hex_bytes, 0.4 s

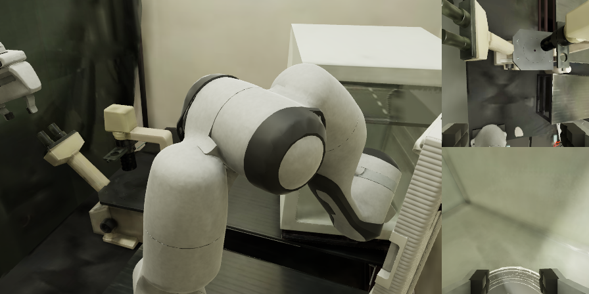R 381 572 742, 62 69 38, 45 9 -89, 43. L -514 365 829, 33 94 -11, 89 -35 -31, 78. Camera 847, 0 49 87, 100 0 0

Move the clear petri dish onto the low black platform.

7C68837B07D17DB80E73C800800800800800800000
